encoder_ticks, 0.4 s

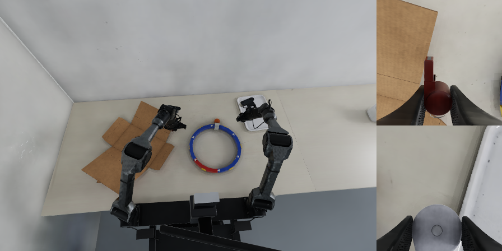R joints -14 124 -87 33 41 -57, 494 -346 74, 41 23 -88, 38 -92 -6, 49. L joints -28 127 -105 1 64 -9, 429 79 95, 13 -6 -99, -32 -95 2, 24. Camera -99 27 1070, 49 -3 -87, -7 -100 0
1889,3456,1061,2421,2514,1403,49,1724,3498,849,2057,2778,1946,24

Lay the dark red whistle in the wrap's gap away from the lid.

1941,3456,1058,2501,2534,1314,35,1764,3489,880,2065,2776,1866,5
